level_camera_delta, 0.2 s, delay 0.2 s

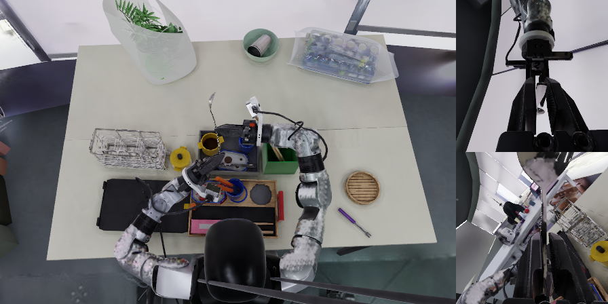R -19 809 381, -99 7 10, 12 77 63, 7. L -15 853 327, 75 -48 45, 11 76 64, 10. Camera 1103, 0 93 37, 100 0 0

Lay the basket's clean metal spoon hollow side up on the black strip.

R499498500501500500493 L500500500500500500513
